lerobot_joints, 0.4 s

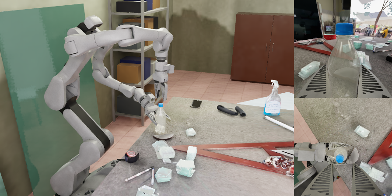R joints 56 0 -106 -68 142 -79 -29, 432 82 252, -1 2 -100, 85 -52 -2, 58. L joints 82 16 0 -106 -5 -4 -34, 448 81 88, 74 -62 -26, -64 -76 0, 94. Camera 970 -1670 916, -32 88 -34, 94 34 0
{"right_j1.pos": 56.3, "right_j2.pos": 0.3, "right_j3.pos": -106.4, "right_j4.pos": -67.6, "right_j5.pos": 141.7, "right_j6.pos": -79.2, "right_j7.pos": -29.0, "right_grip.pos": 48, "left_j1.pos": 82.0, "left_j2.pos": 15.6, "left_j3.pos": -0.4, "left_j4.pos": -106.3, "left_j5.pos": -5.1, "left_j6.pos": -3.9, "left_j7.pos": -34.2, "left_grip.pos": 79}

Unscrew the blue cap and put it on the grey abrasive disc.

{"right_j1.pos": 60.3, "right_j2.pos": 8.4, "right_j3.pos": -111.8, "right_j4.pos": -61.0, "right_j5.pos": 137.4, "right_j6.pos": -79.4, "right_j7.pos": -17.1, "right_grip.pos": 48, "left_j1.pos": 82.0, "left_j2.pos": 15.5, "left_j3.pos": -0.3, "left_j4.pos": -106.3, "left_j5.pos": -5.1, "left_j6.pos": -3.9, "left_j7.pos": -34.2, "left_grip.pos": 72}
